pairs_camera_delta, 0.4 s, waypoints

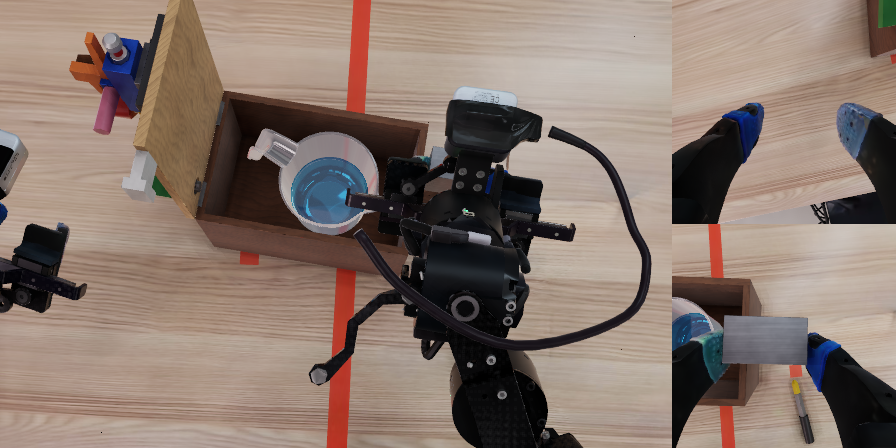R 100 -42 664, 12 -42 90, 99 16 -5, 46. L -251 2 657, 13 -25 96, 95 32 -4, 48. Camera 819, 0 -24 -97

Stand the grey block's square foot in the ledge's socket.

R: position x=+0 y=-1 z=+2 rotation rx=+0.5 ry=-0.4 rz=-0.2 grip=-44 | L: rotation rx=+0.0 ry=+0.1 rz=+0.0 grip=+1
